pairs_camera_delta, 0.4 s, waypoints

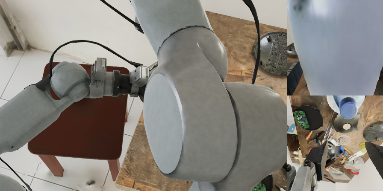R 105 -101 831, 42 42 81, 9 -90 42, 55. L 107 -20 1023, 98 6 18, 3 90 -44, 92. Camera 1112, 0 -42 -91

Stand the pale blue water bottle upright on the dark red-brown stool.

R: position x=-2 y=-1 z=+0 rotation rx=+0.6 ry=-0.4 rz=-0.5 grip=+1 | L: position x=-98 y=-44 z=-31 rotation rx=+1.5 ry=-0.6 rz=-7.2 grip=-40
